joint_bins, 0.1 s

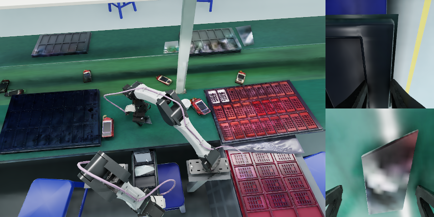R joints 46 146 122 -74 -7 -35, 306 81 21, -17 0 -99, 97 -17 -17, 89. L joints -127 110 38 -18 0 -40, -145 68 -55, 0 0 -100, -100 -6 0, 26. Camera -197 -23 938, 53 -2 -85, -6 -100 -1

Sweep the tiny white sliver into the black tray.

128 128 128 128 128 128 255 128 128 128 128 128 128 0
